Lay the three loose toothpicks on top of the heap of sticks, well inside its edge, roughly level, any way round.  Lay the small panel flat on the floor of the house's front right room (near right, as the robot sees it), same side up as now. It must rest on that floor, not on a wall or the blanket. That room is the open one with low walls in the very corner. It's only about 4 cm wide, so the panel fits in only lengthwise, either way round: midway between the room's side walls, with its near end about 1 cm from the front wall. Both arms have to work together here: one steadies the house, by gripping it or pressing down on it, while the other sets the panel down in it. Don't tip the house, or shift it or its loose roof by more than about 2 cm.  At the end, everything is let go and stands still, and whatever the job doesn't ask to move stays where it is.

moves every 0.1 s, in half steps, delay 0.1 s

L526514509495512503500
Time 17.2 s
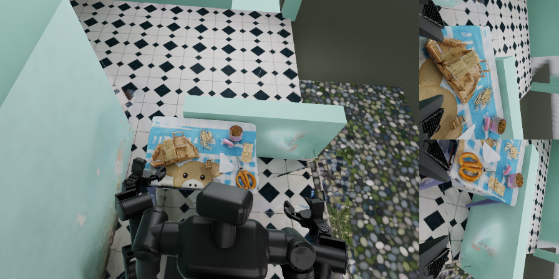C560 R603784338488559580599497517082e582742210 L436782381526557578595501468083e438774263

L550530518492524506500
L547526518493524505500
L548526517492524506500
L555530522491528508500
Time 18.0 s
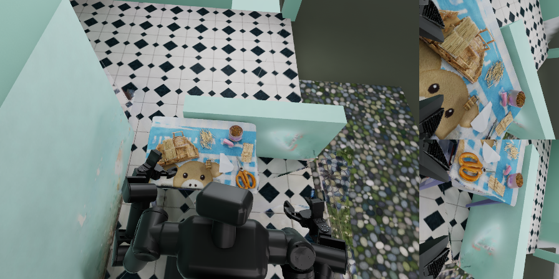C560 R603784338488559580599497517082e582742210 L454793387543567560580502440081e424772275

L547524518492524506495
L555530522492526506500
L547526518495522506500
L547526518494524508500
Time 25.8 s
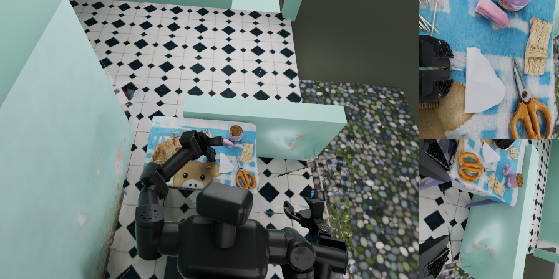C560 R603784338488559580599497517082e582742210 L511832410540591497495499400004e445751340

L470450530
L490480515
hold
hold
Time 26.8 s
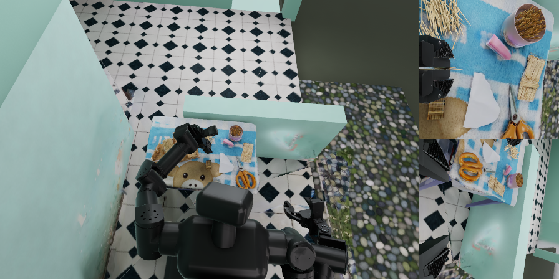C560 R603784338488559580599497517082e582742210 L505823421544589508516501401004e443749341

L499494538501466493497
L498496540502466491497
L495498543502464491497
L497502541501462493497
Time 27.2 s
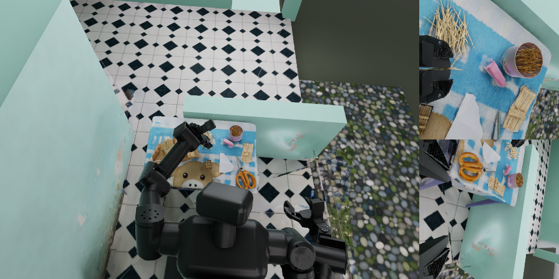C560 R603784338488559580599497517082e582742210 L504822430545587521540502408004e447750341

L498500543499464494497
L497502544499464494497e531486513
L495500550501464496497
L495500550503464497497
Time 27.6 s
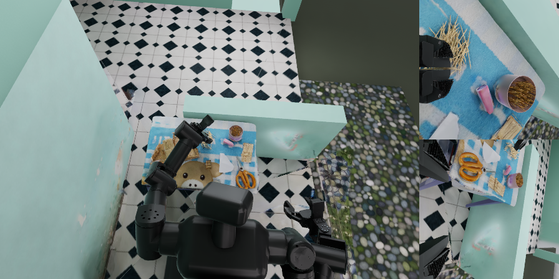C560 R603784338488559580599497517082e582742210 L503823439540585533563500422004e454749342

L500502544503468497497
L501502530501478496497
L501506521500486497497
L497512516501490498497e507478514
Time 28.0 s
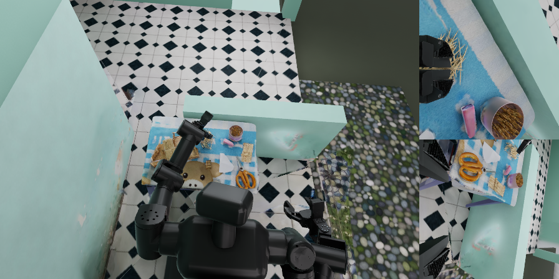C560 R603784338488559580599497517082e582742210 L502824447534584541577500436004e461745345

L500514513501492498497e503480513
L491512511500494500497
L494510508500494500497
L502506507
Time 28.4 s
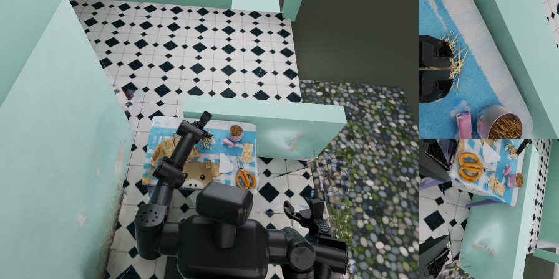C560 R603784338488559580599497517082e582742210 L502827449533584543580500440004e463742347

L502508507500496500497
L499506510500494500497
L501504508
L498500506
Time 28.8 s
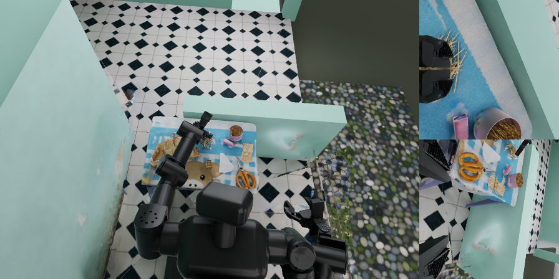C560 R603784338488559580599497517082e582742210 L502829450532584544582499443004e466739348

L497500503
hold
hold
hold
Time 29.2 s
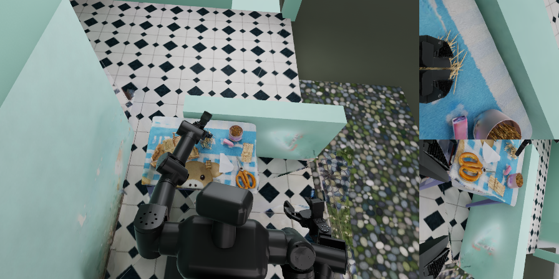C560 R603784338488559580599497517082e582742210 L502829450532584544582499443004e466737349

hold
hold
hold
L500498503502500501514
L502496501500500500513
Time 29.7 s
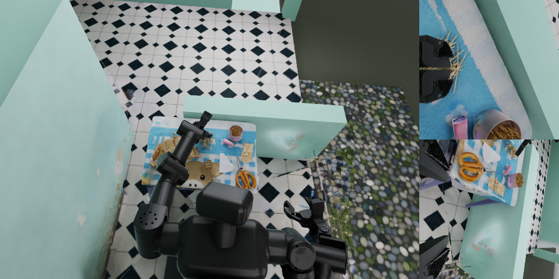C560 R603784338488559580599497517082e582742210 L502829450531584545582500443004e466737349

L501494498500500500511
L498490499e480512496
L491470492500500500505
L481452482499500502505
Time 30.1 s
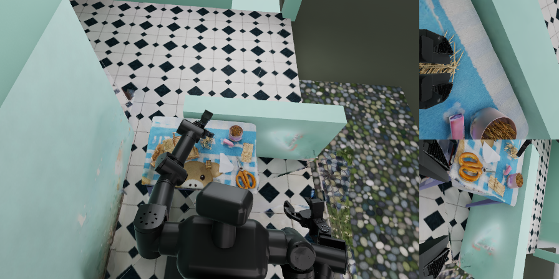C560 R603784338488559580599497517082e582742210 L502826450531584545582500443016e464738349

L487466487
L495492493
L497506495
L494504498
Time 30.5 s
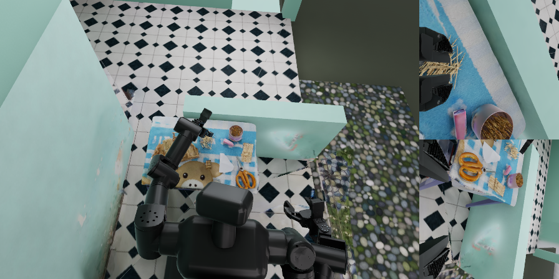C560 R603784338488559580599497517082e582742210 L501820449531584545582500442019e456742347

L496504499
L496504499
L496502499
L496502499
L496502499
L496502499
L496504499
L496504499
L496504499
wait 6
R489502507500498500460 L501500490500496500505
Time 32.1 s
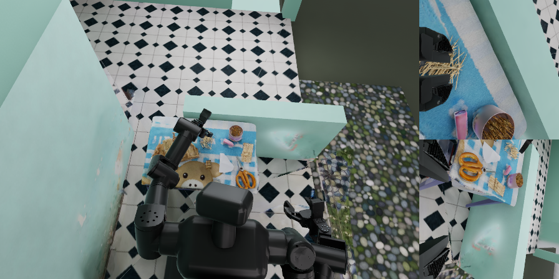C560 R603784338488559580599497517082e583742210 L500821448531584544582500443019e456743347

R480506512500498500460 L499502479500492500505
R473506517502496501460e534484500 L504504470498490499500
R473506517502496501460e545476499 L504504470498490499500
R475512511498496499460 L506502471500492497500
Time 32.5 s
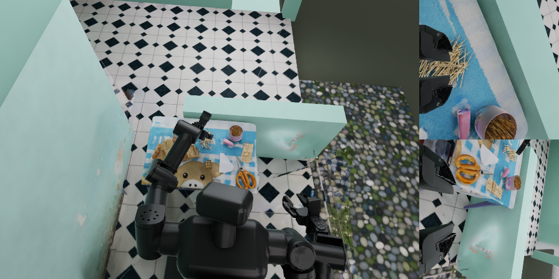C560 R600784341487559580598497518044e586741210 L500821444528584546585500448024e454747344

R474512512499496502466 L503502471500492500500e483524480
R472508515499496502478e535492508 L502504470500492500500e484520482
R478504513500496500491e539484506 L504502477500494500500
R480508509 L505504475498494499505
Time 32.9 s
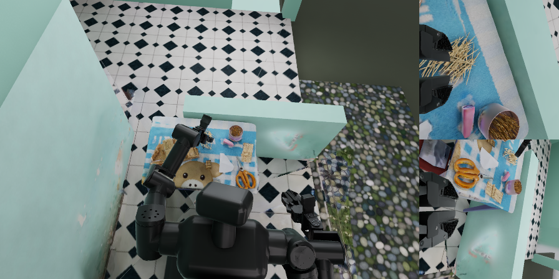C560 R595786344485559579598498520004e592740212 L500822439525584548588501453024e451752340

R478510511500496500500 L506502474498492499505
R473508517 L510502472498492499500
R473508517502496501500e530500514 L510502469498492499500e491518482
R472506515e533498514 L509500471498492499500e488516483
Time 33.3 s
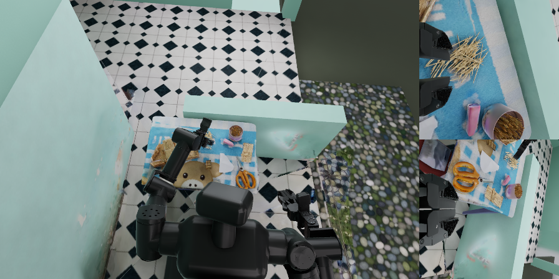C560 R591787347483559579597497523002e597740214 L500822434522584549591500459028e452757336

R474510512499496502500 L503502471500492500500
R473510514 L504504470498492499500
R481506513 L509504474500494497500
R478504513502496501500 L508502478500494497505
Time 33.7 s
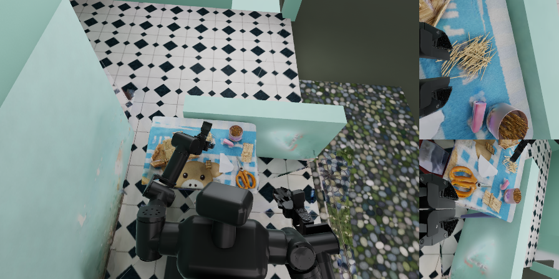C560 R586789349481559579597498524002e602741217 L500823429519585550593500465028e451761332

R477506515e524506518 L508502475498492499505e487510487
R474508515500496500500e526506522 L509502471498492499500e485510487
R473508514 L503504471500492500500
R473506517500496500500 L504506470500492500500
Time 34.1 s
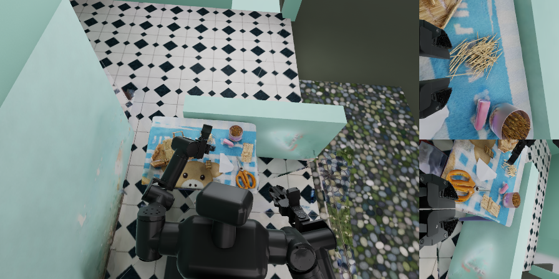C560 R581790352480558579596498527002e605743220 L500823425516585551596500471032e450763328

R473506517502494501500 L508504468498492499500
R473508517 L507502470498492499500e491512482
R481506513 L509502476498494499500e481504492
R478504513500496500500e520506522 L502504478500494500506
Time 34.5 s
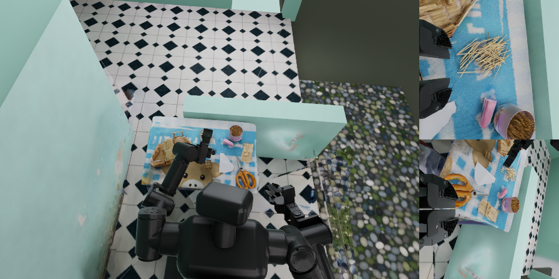C560 R577792355477558578596498529002e607746224 L501824419513585551597500477032e450767323

R477506515e524506525 L506504474500492500506
R474508515500496500500 L507506470498492499505
R473508514 L510504469498492499500e491510482
R474508515502496501500 L506504471498492499500e484508484
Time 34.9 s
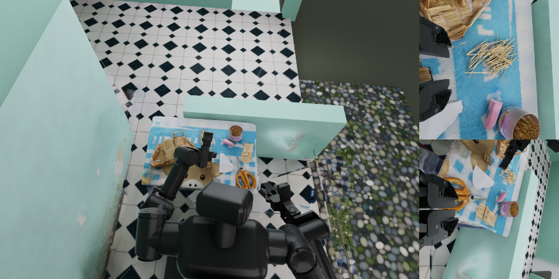C560 R572793358476558578595498531002e610748229 L501824414509585552599500483038e450769319

R473508517 L504506470500492500500
R474508515500496500500 L504506470500492500500
R480504512e515508526 L508504475e490506487
R481504513500496500500e515506526 L508502478498494499505e486502491
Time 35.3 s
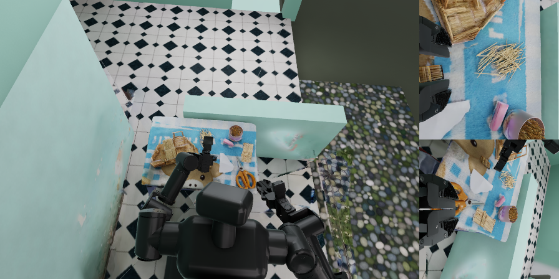C560 R567794361474558577594498533002e611751234 L501826409506585552599500489038e448771315

R477508515 L504504477500492500505
R475508518502496501500 L509504471500492500500
R473508517 L507506467500492500500
R474508515500496500500 L510504469498492499500e490506484
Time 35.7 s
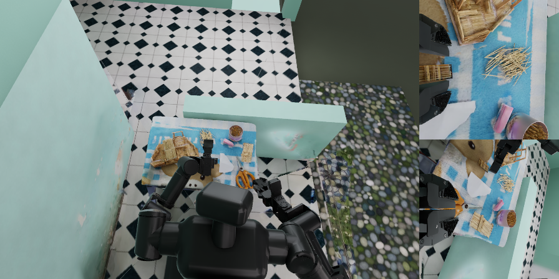C560 R563796364472557577594498535002e613754239 L501826404502585552600500495042e447772312

R474508515 L506506471498492499500e485502487
R476506516500496500500 L505504473500494500500
R480504512e506508524 L505504475500494500500
R483504512502498501500 L504502485
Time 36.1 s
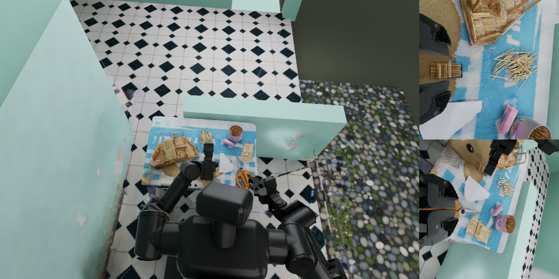C560 R558797366470557576593499537002e612757244 L501827399499586552600500502042e445774309

R483506512 L507500495e488494508
R484506510500496500500 L506498499e483492514
R484504510 L502498501
R487504510 L504496501
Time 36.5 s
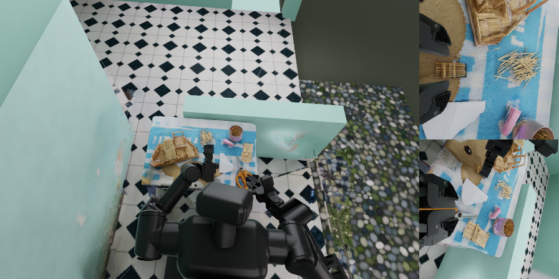C560 R555798368468557576592499539002e613759247 L501828398499586551600500503042e443773309

R488504508 L504496501
R489504507 L504496501
R489504507500498500500 L504496501e487492513
R492504506 L504496501e486492514
